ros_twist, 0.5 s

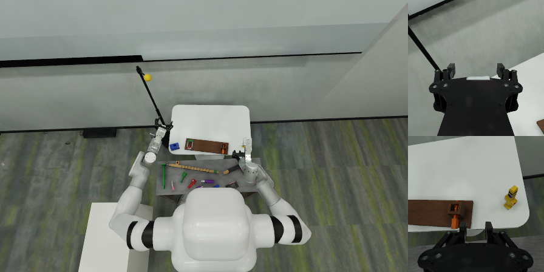R 408 -181 176, 65 8 -75, -7 -98 -16, 26. L 591 247 271, 95 -26 -16, -30 -89 -35, 71. Camera 37 14 1368, 38 0 -93, -4 -100 -2

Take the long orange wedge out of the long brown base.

right_twist: {linear: {x: 0.017, y: 0.079, z: -0.104}, angular: {x: -0.28, y: 0.21, z: -0.12}}
right_gripper: {position: 0.026}
left_twist: {linear: {x: 0.000, y: 0.000, z: 0.000}, angular: {x: 0.00, y: 0.00, z: 0.00}}
left_gripper: {position: 0.071}
